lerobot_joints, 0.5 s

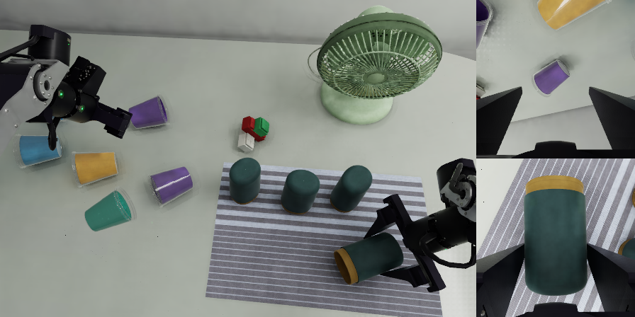R joints -7 117 75 -58 -26 56, 332 -252 64, -10 45 -89, 91 40 10, 67. L joints 2 129 117 -52 7 22, 540 291 152, 43 -11 -89, 35 94 5, 87. Camera 146 -9 744, 47 5 -88, 9 -100 0
{"right_j1.pos": -7.4, "right_j2.pos": 116.7, "right_j3.pos": 75.5, "right_j4.pos": -58.2, "right_j5.pos": -26.2, "right_j6.pos": 56.3, "right_grip.pos": 76, "left_j1.pos": 2.1, "left_j2.pos": 128.7, "left_j3.pos": 116.6, "left_j4.pos": -52.3, "left_j5.pos": 7.4, "left_j6.pos": 21.9, "left_grip.pos": 100}

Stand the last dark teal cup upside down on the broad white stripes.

{"right_j1.pos": -5.0, "right_j2.pos": 95.4, "right_j3.pos": 59.2, "right_j4.pos": -26.4, "right_j5.pos": -11.1, "right_j6.pos": 28.3, "right_grip.pos": 29, "left_j1.pos": 2.1, "left_j2.pos": 128.7, "left_j3.pos": 116.6, "left_j4.pos": -52.3, "left_j5.pos": 7.4, "left_j6.pos": 21.9, "left_grip.pos": 100}
